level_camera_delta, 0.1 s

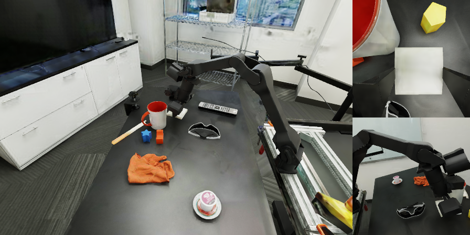R 6 526 739, -27 96 12, 41 0 91, 72. Camera 581, 0 61 79, 100 0 0

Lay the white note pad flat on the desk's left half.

R500485500500500500494
